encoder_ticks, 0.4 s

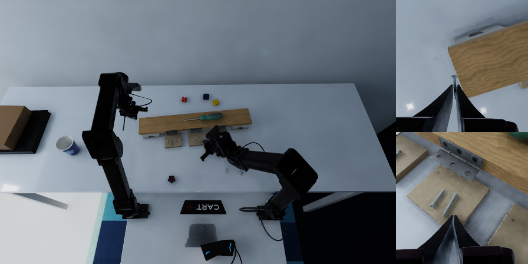R joints 41 93 39 19 -3 -2, 306 -12 21, 56 59 -58, 72 -70 -1, 1. L joints 2 116 114 -88 8 16, 382 308 118, 1 -11 -99, -20 -97 11, 4. Camera -145 6 933, 49 1 -87, 1 -100 -1
2515,3105,2493,2262,2017,2026,1,2072,3369,3345,1047,2134,2226,4

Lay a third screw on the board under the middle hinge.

2516,3107,2498,2246,2020,2029,2,1974,3260,3194,1127,2129,2050,2
